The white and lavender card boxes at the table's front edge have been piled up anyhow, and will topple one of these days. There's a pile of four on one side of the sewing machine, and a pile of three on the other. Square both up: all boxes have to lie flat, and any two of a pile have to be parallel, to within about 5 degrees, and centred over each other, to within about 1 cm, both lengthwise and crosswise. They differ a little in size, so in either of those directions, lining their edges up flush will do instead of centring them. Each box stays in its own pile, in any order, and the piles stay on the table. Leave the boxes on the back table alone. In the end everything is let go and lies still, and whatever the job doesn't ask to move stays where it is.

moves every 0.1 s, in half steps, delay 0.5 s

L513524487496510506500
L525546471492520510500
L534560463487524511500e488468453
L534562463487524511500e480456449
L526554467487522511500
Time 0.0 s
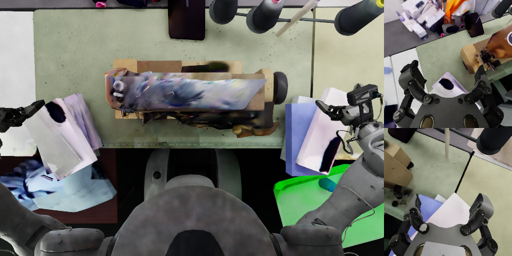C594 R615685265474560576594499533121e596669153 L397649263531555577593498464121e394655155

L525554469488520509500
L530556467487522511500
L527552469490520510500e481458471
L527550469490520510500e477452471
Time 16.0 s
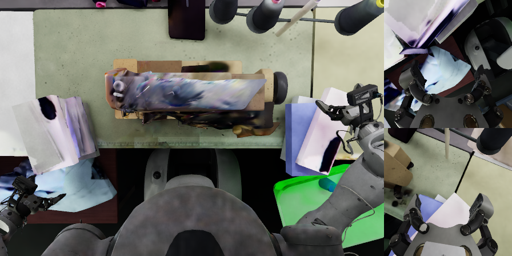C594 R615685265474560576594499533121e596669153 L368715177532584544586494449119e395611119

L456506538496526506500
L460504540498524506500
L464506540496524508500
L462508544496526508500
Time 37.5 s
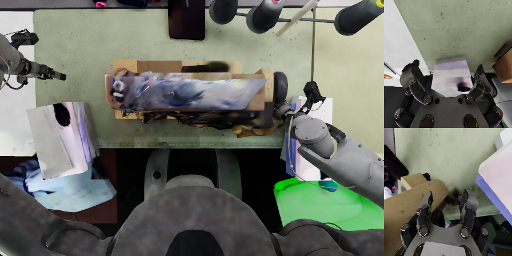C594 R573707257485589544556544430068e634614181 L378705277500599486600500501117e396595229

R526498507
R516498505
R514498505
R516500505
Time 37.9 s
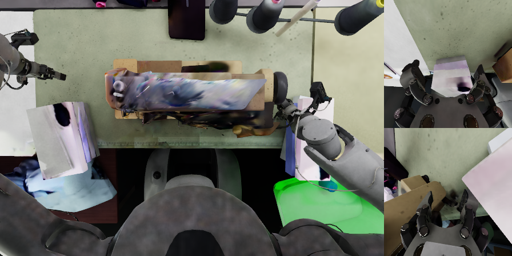C594 R578707258485589544556544430068e634615176 L378705277500599486600500501117e396595229

R518500505
R518500505
R516498505
R514498505
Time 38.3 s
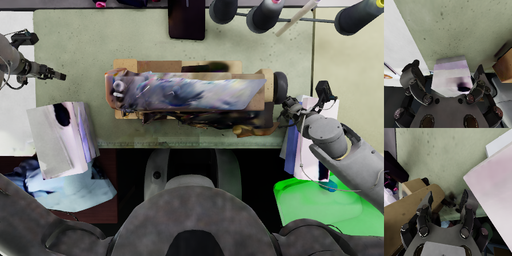C594 R582707259485589544556544430068e634616173 L378705277500599486600500501117e396595229

R508500504
R506500502
R504500502
hold
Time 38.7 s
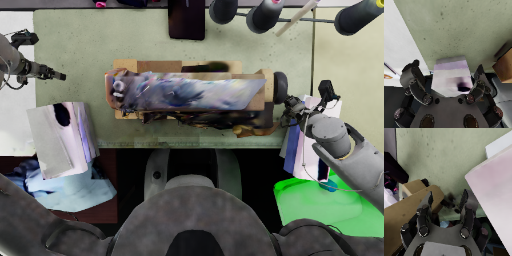C594 R584707259485589544556544430067e634616172 L378705277500599486600500501117e396595229

hold
R488500503
R472500505
R464486490510502510500
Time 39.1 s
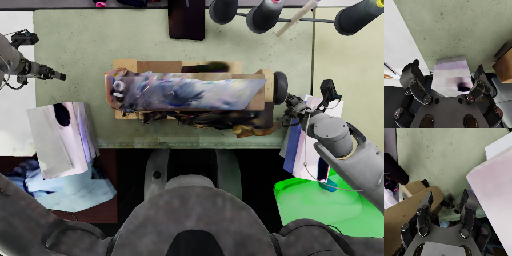C594 R585707259485589544556544430067e634616172 L378705277500599486600500501117e396595229

R469474479519506521500
R484478463523514523505
R488482459525518519505
R492494458526520505506e472526409
R494506458524520493500e475526431
R490510463523516485505
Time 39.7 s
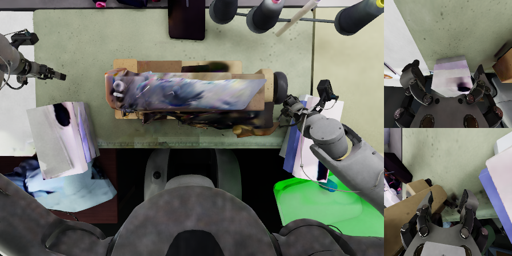C594 R581705260482585549553550432067e633616170 L378705277500599486600500501117e396595229

R491514468519512479500
R489518471515508475500
R487518477513506473500
R487514481513504471500
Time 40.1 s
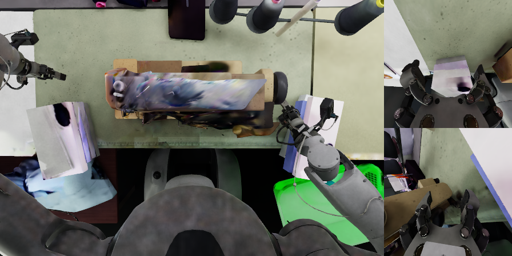C594 R580702253484573567542566438073e630621153 L378705277500599486600500501117e396595229

R491514486515504469500e473570481
R495514486515506471500e460576460
R497516484515508473500
R506510490509504484500
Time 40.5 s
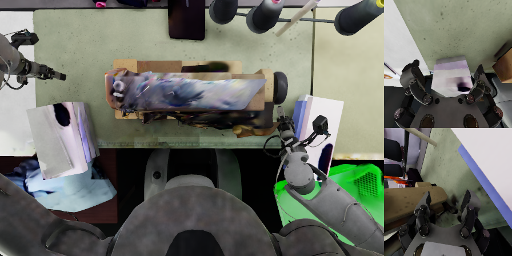C594 R580705247504564577548567443077e629625152 L378705277500599486600500501117e396595229

R514506493
R522498497
R520500497
R516500497
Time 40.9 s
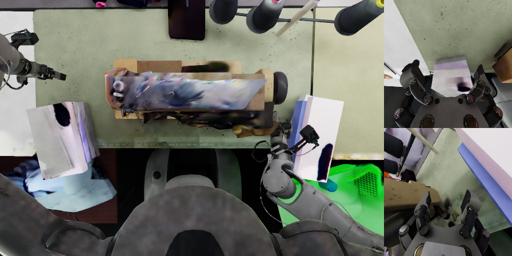C594 R580707244520552583562559448077e625635151 L378705277500599486600500501117e396595229

R510500498
R510500498
R512500499
R514500499
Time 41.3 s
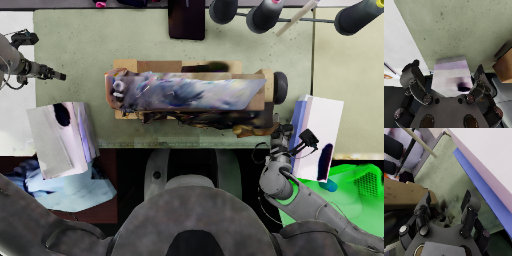C594 R583708243523549584563558449077e624637150 L378705277500599486600500501117e396595229

R514502499
R510502498
R506502500
hold
